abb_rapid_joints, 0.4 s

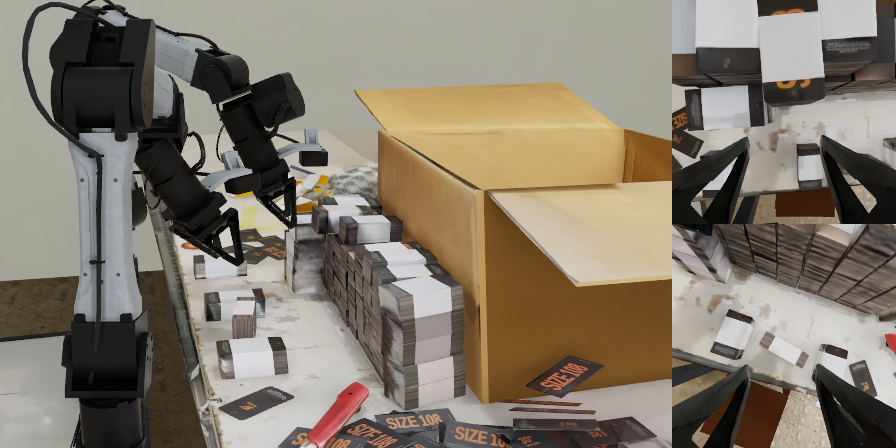R joints 77 98 75 -53 29 54, 160 19 135, 52 9 -85, 31 -94 9, 69. L joints -32 78 60 -49 -10 -27, 277 174 145, 41 -4 -91, -4 -100 2, 75. Camera 34 -1218 508, 22 94 -26, 97 -23 0
T_ROB_R: MoveAbsJ [77.4,97.6,74.5,-53.3,29.5,53.7], vmax, fine, tool0;
T_ROB_R: g_MoveTo 69.0;
T_ROB_L: MoveAbsJ [-31.7,78.2,59.7,-49.5,-10.3,-27.4], vmax, fine, tool0;
T_ROB_L: g_MoveTo 74.7;

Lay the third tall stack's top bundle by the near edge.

T_ROB_R: MoveAbsJ [66.6,84.3,62.6,-46.4,11.9,25.9], vmax, fine, tool0;
T_ROB_R: g_MoveTo 70.1;
T_ROB_L: MoveAbsJ [-30.3,91.2,72.4,-49.9,-12.8,-28.9], vmax, fine, tool0;
T_ROB_L: g_MoveTo 76.4;
